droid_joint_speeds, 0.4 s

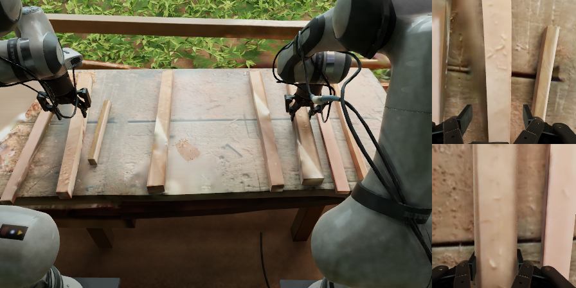R joints -3 37 0 -110 1 146 -3, 618 -337 23, 0 0 -100, -2 -100 0, 53. L joints -1 25 12 -123 -9 147 8, 559 415 71, 0 0 -100, 15 -99 1, 74. Camera -180 -37 797, 66 -1 -75, 1 -100 2

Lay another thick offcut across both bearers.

[0.12, -0.24, -0.02, 0.00, 0.02, -0.23, 0.37, 0.85, 0.00, 0.00, 0.00, 0.00, 0.00, 0.00, -0.01, 0.18]
